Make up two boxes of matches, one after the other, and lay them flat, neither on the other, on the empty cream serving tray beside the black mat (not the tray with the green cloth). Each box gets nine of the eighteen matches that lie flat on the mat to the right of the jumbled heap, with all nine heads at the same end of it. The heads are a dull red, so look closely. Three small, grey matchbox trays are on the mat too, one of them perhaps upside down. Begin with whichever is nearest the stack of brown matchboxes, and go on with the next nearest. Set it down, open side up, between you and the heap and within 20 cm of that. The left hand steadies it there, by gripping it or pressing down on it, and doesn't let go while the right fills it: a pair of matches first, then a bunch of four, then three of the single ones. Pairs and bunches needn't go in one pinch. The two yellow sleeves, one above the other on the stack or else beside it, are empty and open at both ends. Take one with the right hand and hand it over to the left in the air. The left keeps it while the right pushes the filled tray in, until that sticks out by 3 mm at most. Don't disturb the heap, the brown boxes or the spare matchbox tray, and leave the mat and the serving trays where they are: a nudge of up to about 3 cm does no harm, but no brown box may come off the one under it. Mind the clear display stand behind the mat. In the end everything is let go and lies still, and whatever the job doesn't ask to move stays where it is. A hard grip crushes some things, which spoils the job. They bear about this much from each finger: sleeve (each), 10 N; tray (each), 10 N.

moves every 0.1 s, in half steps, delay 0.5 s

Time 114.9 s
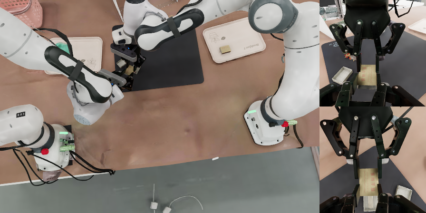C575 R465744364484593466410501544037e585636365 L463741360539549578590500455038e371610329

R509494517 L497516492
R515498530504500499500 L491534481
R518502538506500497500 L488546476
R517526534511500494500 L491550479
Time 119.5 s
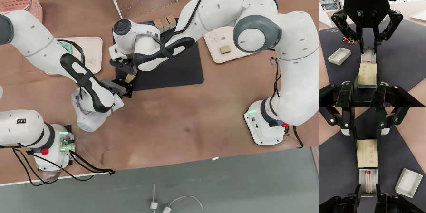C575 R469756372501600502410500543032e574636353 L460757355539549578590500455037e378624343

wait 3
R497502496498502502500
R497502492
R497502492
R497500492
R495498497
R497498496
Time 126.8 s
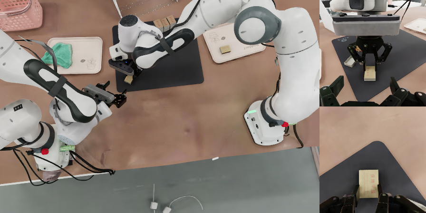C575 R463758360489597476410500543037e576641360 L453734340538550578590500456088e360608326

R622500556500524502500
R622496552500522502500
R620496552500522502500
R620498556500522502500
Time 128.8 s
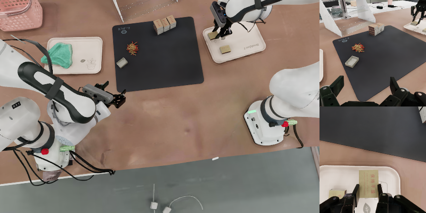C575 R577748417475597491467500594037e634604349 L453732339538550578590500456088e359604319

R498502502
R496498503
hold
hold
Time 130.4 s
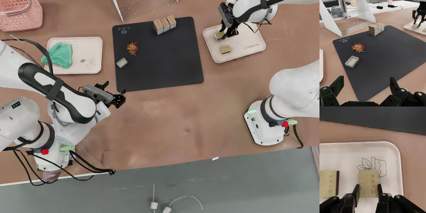C575 R586757421475597492470500595037e638608356 L452732339538550578590500456088e360603318

R498482500500500500508
R500460500
R506424499
R514406498
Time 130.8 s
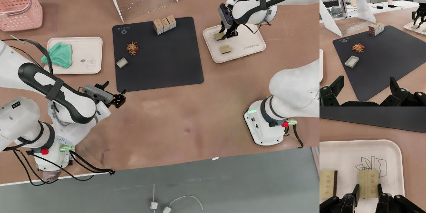C575 R586759421475597492470500595039e639609357 L452732339538550578590500456088e360603318

R522404499500500502540
R526410498500500502540
R522432499500500502536
R516450498498498502527
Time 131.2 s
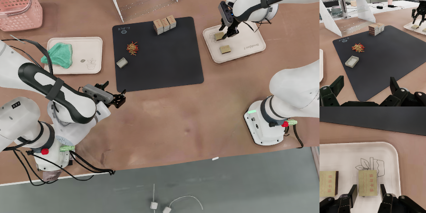C575 R586754422476597492471500596048e637606353 L452732339538550578590500456088e360603318

R506480499498498502518
R504496499500500502509
hold
hold
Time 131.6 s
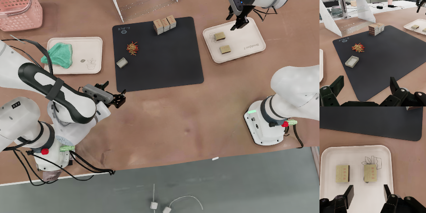C575 R591735423476597493471500596066e631598338 L452732339538550578590500456088e360603318

hold
hold
hold
hold
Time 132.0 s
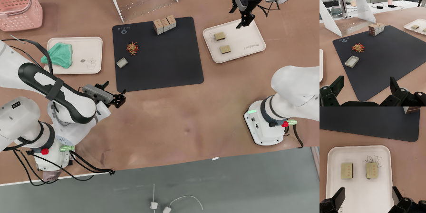C575 R593730423475597492471500596088e628597333 L452732339538550578590500456088e360603318

hold
hold
hold
hold
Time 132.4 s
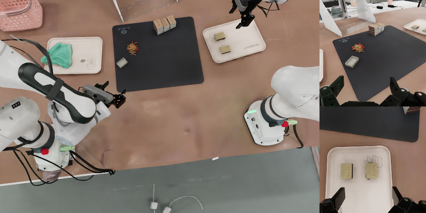C575 R592730423475596492471500596088e628597332 L452732339538550578590500456088e360603318

hold
hold
hold
hold
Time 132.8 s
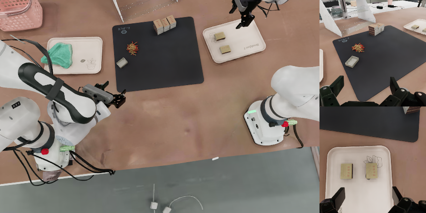C575 R592730423475596493471500596088e628597332 L452732339538550578590500456088e360603318

done
